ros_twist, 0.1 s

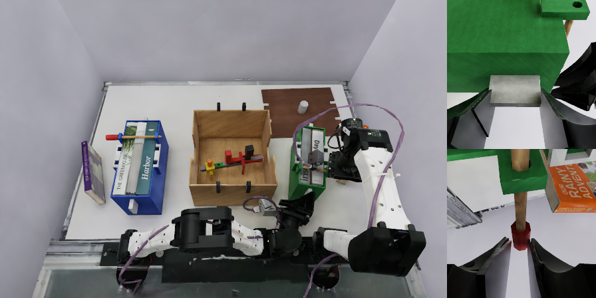R 194 -396 183, 12 -22 -97, 96 -22 17, 18. L 149 -262 112, 94 -35 0, 0 1 100, 50. Camera -162 15 944, 51 -1 -86, -1 -100 0

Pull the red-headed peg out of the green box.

right_twist: {linear: {x: 0.000, y: 0.003, z: 0.001}, angular: {x: 0.03, y: -0.02, z: 0.00}}
right_gripper: {position: 0.000}
left_twist: {linear: {x: -0.005, y: 0.000, z: -0.001}, angular: {x: 0.00, y: 0.00, z: 0.00}}
left_gripper: {position: 0.008}
